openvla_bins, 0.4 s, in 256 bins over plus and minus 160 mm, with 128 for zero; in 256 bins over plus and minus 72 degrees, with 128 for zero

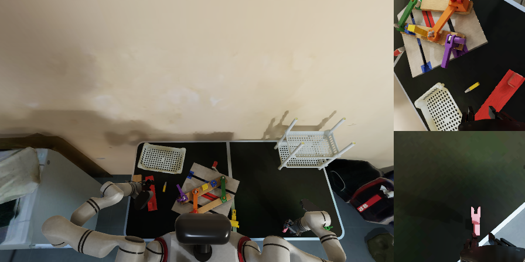R 482 515 1155, 0 50 86, 77 56 -32, 26. L -247 298 1187, 30 17 94, -63 77 6, 34. Camera 1329, 0 -50 -87

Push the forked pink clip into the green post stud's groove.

128 132 135 128 129 129 104 128 128 128 128 128 128 138
